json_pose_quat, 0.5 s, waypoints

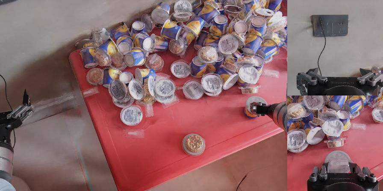R 344 -484 69, 49 -21 -84, -41 -91 -1, 50. L 549 224 243, 96 -11 -24, -12 -99 -3, 104. Camera 102 -2 887, 44 -15 -89, -33 -94 0
{"right": {"position": [0.344, -0.484, 0.069], "rotation": [0.055, 0.938, -0.201, 0.275], "gripper": 0.050}, "left": {"position": [0.549, 0.224, 0.243], "rotation": [0.028, 0.784, -0.057, 0.617], "gripper": 0.104}}

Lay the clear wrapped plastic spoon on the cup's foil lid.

{"right": {"rotation": [0.056, 0.939, -0.199, 0.275], "gripper": 0.065}}
